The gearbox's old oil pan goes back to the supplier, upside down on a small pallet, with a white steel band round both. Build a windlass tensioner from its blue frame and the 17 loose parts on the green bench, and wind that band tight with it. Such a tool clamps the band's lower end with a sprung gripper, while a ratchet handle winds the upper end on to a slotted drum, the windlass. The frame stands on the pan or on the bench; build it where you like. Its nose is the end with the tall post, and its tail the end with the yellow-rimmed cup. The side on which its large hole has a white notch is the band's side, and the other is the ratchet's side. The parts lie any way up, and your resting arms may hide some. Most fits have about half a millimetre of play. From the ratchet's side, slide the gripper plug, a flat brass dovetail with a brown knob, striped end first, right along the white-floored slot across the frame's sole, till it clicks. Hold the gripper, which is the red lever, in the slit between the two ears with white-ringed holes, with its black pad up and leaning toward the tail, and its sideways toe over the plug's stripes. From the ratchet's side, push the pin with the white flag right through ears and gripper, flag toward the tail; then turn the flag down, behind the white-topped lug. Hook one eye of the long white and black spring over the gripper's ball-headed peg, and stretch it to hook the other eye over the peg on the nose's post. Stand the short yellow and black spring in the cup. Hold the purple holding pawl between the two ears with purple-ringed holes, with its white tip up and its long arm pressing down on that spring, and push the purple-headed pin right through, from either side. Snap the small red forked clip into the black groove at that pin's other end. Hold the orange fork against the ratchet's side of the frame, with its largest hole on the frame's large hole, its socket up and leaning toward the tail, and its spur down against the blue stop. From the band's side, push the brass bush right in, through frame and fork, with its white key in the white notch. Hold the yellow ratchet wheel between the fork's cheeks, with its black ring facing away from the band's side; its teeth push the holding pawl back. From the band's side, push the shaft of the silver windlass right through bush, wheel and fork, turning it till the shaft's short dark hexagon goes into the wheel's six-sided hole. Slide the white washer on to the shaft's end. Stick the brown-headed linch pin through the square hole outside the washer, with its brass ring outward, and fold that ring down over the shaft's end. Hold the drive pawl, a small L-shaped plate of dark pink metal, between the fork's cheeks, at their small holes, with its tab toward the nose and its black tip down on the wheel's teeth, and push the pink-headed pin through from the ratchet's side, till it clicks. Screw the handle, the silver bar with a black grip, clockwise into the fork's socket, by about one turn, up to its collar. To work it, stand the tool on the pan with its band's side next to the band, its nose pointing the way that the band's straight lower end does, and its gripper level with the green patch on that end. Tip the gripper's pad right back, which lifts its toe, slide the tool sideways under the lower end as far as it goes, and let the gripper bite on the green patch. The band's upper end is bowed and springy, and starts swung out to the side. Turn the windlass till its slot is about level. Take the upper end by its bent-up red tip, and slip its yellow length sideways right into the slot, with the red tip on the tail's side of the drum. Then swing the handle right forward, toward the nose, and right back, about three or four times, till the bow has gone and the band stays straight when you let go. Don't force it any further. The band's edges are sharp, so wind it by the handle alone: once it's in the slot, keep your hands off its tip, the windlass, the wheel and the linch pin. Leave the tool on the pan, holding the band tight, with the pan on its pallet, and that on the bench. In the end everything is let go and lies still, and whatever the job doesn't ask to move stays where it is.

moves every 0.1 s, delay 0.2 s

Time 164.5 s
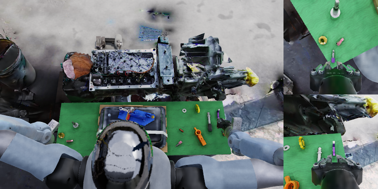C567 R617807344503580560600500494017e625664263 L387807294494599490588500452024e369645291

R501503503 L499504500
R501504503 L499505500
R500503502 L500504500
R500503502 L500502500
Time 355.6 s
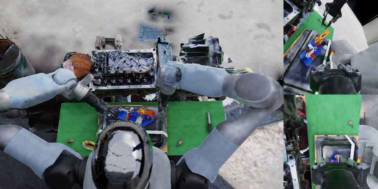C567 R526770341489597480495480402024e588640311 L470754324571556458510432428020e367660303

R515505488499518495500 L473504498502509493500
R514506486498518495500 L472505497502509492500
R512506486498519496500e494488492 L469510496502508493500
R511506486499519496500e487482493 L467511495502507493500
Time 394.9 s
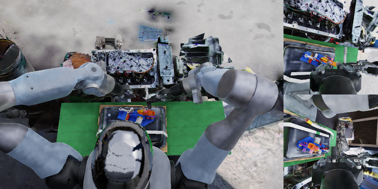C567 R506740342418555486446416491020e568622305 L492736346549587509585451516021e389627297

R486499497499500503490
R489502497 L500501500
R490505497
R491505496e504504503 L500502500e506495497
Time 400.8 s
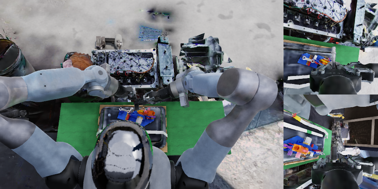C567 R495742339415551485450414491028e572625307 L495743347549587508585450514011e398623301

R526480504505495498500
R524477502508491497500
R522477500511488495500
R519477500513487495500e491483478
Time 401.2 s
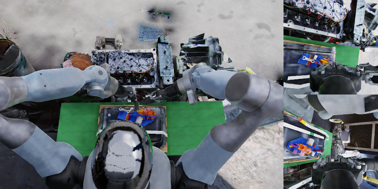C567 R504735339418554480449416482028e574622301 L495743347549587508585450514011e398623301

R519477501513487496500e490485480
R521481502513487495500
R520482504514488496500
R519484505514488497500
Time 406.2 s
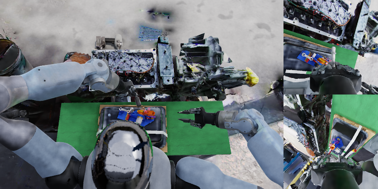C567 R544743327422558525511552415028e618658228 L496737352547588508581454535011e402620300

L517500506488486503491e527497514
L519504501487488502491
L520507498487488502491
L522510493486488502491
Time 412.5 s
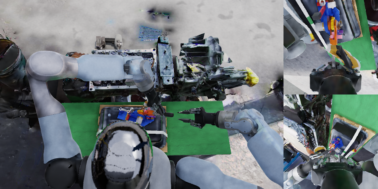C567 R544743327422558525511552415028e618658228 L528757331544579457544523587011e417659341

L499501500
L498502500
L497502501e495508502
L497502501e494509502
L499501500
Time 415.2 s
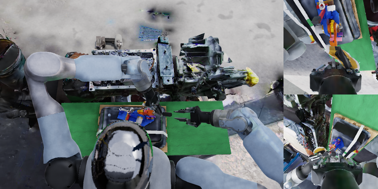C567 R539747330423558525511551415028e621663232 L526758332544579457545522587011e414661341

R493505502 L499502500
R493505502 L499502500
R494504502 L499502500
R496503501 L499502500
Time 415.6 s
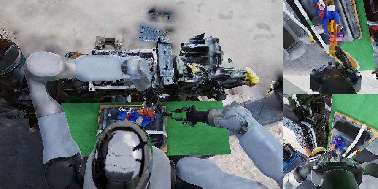C567 R536748331422558525511551415028e623667234 L526758332544579457545522587011e414661341

R496503501 L499502500
R496503501 L499502500
R496503501 L499502500
R496503501 L499502500
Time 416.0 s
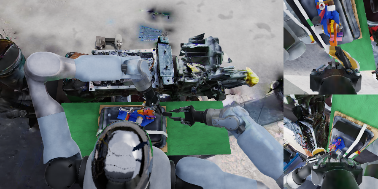C567 R534750331422558524511551415028e624668235 L526758332544579457545522587011e414661341

R498502501 L498502500
L499502500
R500501500500500499494 L499502500
R500501500500500499494 L499502500
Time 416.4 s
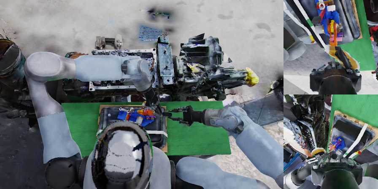C567 R533750331422558524511551415028e625669236 L526758332544579457545522587011e414661341

R499500500500499500489 L499502500
R500500500500500500489 L498502500
R501500501500500500489 L499502500
R501500501500500500489 L499502500
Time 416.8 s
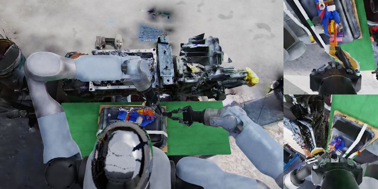C567 R533751331423559524512551415021e625670236 L526758332544579457545522587011e414661341

R501500501500500500494 L499502500
R501500501500500500494 L498502500
R501500501500500500494 L499502500
R501500500500500500504 L499501500
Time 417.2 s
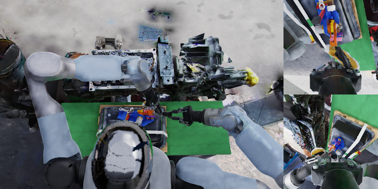C567 R533751331423559524512551415021e625670237 L526758332544579457545522587011e414661341

L499501500
L499501500
L499502500
L499502500
L498501500
L498501500
L499501500500500501514
L499501500500500501510
L499501500500500500507
L502498500
L502498499
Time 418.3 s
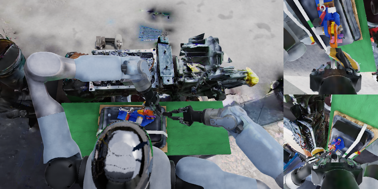C567 R534751331423559524512551415021e625670237 L525759332543579457544523587019e414661341

L502498499
L502498499
L502498500
L502498500
L502498500
L502498500
L502498500
L502498500
L502498500
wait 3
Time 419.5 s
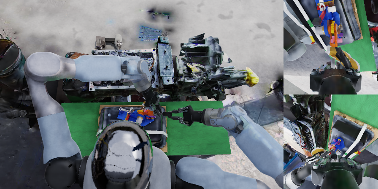C567 R533751331423559524512551415021e625670237 L525759332544579457545523586019e414661341

hold
L497496503
L495491505
L492488513
L491488518
R500500501493507503500 L493495524
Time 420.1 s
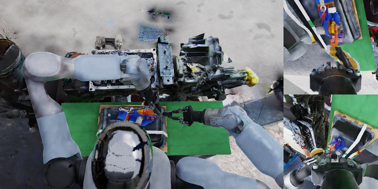C567 R533751331423559524512551415021e625670237 L524756333544578456545523586019e413660341

R500500501486511505500 L495502524
R500501498488508504500 L496505518
R500501499491507503500 L497505513
R500501500491507503500 L497505511
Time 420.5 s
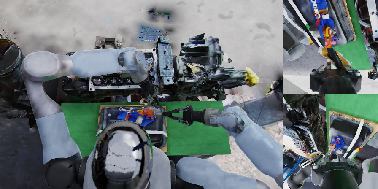C567 R533750331422558524501539408021e625669237 L522754342544579457545522587019e413660340

R500501499492506502500 L497505511
R500500499493505502500 L497504508
R500500498494504502500 L498504507
R500501499495503501500 L498504506
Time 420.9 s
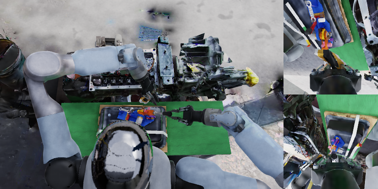C567 R533751332423558525490528404021e625669237 L521755346544579457545522587019e414661341

R500501499489508503500 L498503503
R499500499483513506500 L498502501
R500501499481515507500 L498502499
R500501499480515506500 L498502499
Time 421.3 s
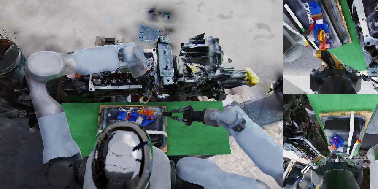C567 R533751332423558525477511403021e625669237 L521756347544579457545522587019e414662341

R500501499480514506500 L498502499e498506502
R499500499481514507500 L498502499e497507502
R500501500480515507500e499493504
R501502500480515506500e499492504
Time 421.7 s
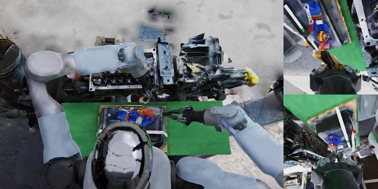C567 R533750331422558524458480412021e625668238 L521756347544579457545522587019e414662341

R501502499480515506500 L499501499
R501502499480515506500 L498501499
R501502500480515506500
R500501500481515506500
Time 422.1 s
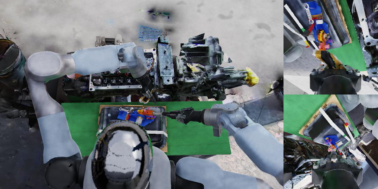C567 R533751331423558524443452434021e624667239 L521756347544579457545522587019e413663342

R500501500481515506500
R500501499480514506500
R500501499480514507500e497485508
R500501500481515507500e496480510
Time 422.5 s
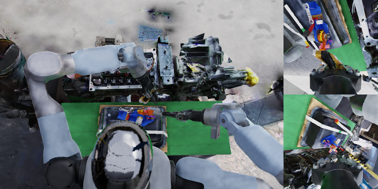C567 R533751331423559524437431465021e624665240 L521756347544579457545523587019e413663342

R501503499480515506500
R500502498480514506500
R500501498480514506500 Le498506502
R501502499480515506500e492475514 Le498506502
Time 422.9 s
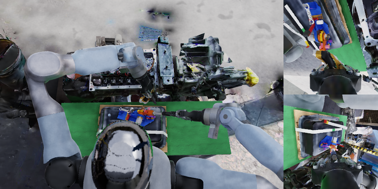C567 R533751332422558525440420501021e623659243 L521756347544579457545523587019e413663342

R501502499480515506500e490470518
R500503499480515506500
R500502499480515506500
R500501499480514506500
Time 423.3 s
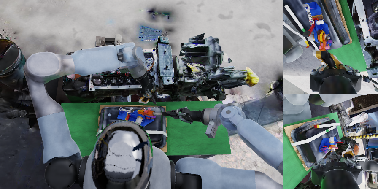C567 R533751332423558525452421537021e620651248 L521756347544579457545523587019e412665342

R500502498480514506500
R500502499480515506500
R500502499480515506500
R500501499480514506500
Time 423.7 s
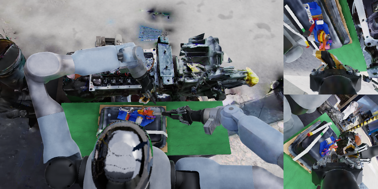C567 R533751332423559525471433568021e616643254 L521756347544579457545523587019e412665342

R499501499480514507500
R500501499480515507500e497496505
R500502499480515506500e502503497
R500500500481515506500
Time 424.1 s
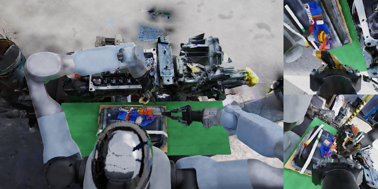C567 R532751331423559524494455589021e611636260 L521756347544579457545523587019e412665342

R499500499481514506500
R500501499480515506500e501501500
R500501499480515506500e504505496
R499500499481515507500 Le499506501
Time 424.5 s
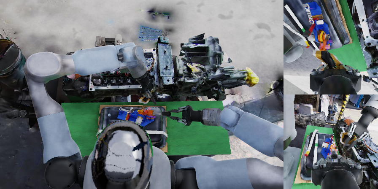C567 R532752332423559524518484597021e610635261 L521756347544579457545523587019e412665342

R500501499481514507500 Le499506501
R500502499480515507500
R501502499480515506500
R500501499480514506500
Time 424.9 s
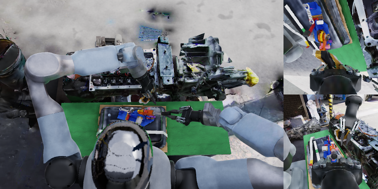C567 R532751332422558525540514591021e610636261 L521756347544579457545523586019e412666342

R500501499480514506500
R500501499480515506500
R500501499480515506500
R500501498480514506500
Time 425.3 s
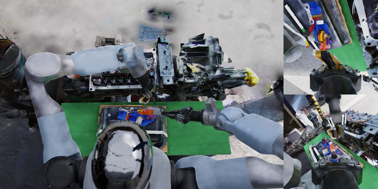C567 R532751332423559525555543571021e609634263 L521756347544579457545523587019e412666342

R500501498480514507500
R500501499480515507500
R501502499480515506500
R500502499480514506500
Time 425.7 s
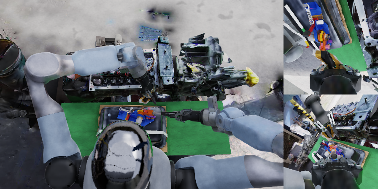C567 R532751332422558525563566541021e607632265 L521756347544579457545523587019e412666342

R500501499480514506500
R500501499480515506500
R500501498480515506500
R500501498480514507500
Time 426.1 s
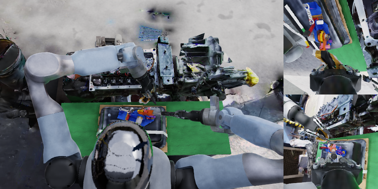C567 R532751332423559525561579506021e605630268 L521756347544579457545523587019e412666342

R500501498480515507500
R500500499480515506500e480486521
R500500498488508503500e484489516
R500501498497501501500
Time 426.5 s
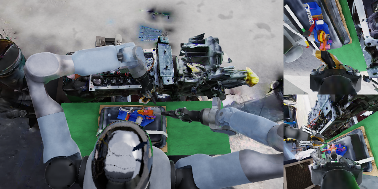C567 R532751332423558525551580469021e601628272 L521756347544579457545523587019e412666342

hold
hold
hold
hold
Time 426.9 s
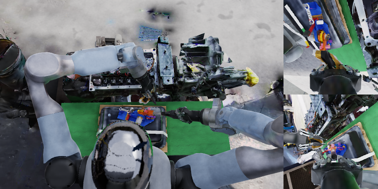C567 R532752332423559524550580467020e599626274 L521756347544579457545523587019e411666342

R500500499500500500514 L486500499500500499489
R500500500500500500511 L471499497499500497489
R500501500500500500508 L469499498499500496492
Re491495510 L469499497499500496500
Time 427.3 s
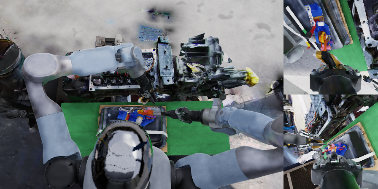C567 R532751332423558524550580467029e598625275 L515756346546577456545522586009e407666340

Re489494512 L467499496499500497500
R502502499 L470499498499499497500
R502502499 L470499497499499497500
R502502500 L466500496499500497500
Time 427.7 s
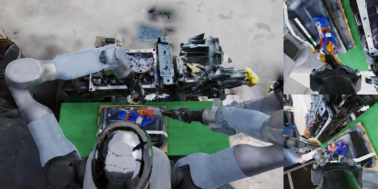C567 R531751332422558524549580467030e596624277 L503756345550574455546521586006e394668334

R501501500e491495508 L470500497499500497500
R501501500508494496500e496498503 L476503495499499497500
R502502499514489494500 L479504493499499497500e482499486
R500499501515489495500 L481505493499500497500e485499487
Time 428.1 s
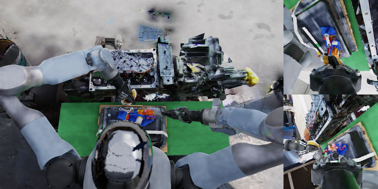C567 R532752332423559524553580472030e595624278 L491756344553572455546520586006e384669328

R500499502512491496500 L485504495
R500499502510493497500 L488503496500500498500
R501500502511493496500 L494504496
R501500501512492496500 L499505496
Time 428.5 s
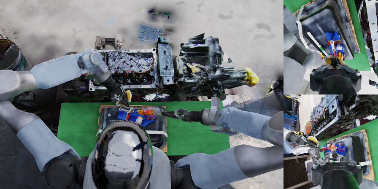C567 R531752332422558524559581495030e598625276 L485758341556569454547519586006e379670324

R500499500510493497500 L502506495
R500500501508494497500 L502506496
R501500501508494497500 L501505496
R501500501508494497500 L501505496
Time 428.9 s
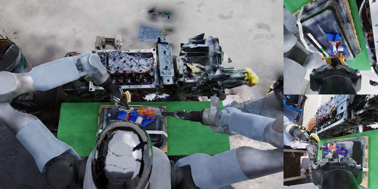C567 R532752332423558524562577513030e599626274 L485759340556569454547519586006e378671323

R501499502508494497500 L502505497
R501499502506496498500 L501504498
R501499502517488494500 L500502499
R501500502529479490500
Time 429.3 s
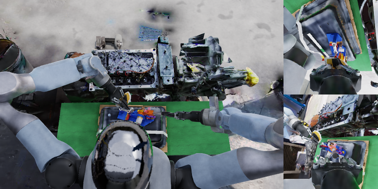C567 R531752331422558523563573526030e600627273 L485761339556569454547519586006e378671323

R501500502533476489500
R501499502532476490500
R501499503532477490500
R501499504533477489500
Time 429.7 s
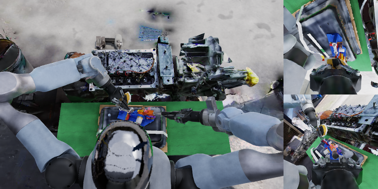C567 R531752331422559523553542573030e602628271 L485761339556569454547519586006e378671323

R500498503519487494500
R499498502505497499500e505504493
R500499501501500500494e505504494
R500498502501500500494
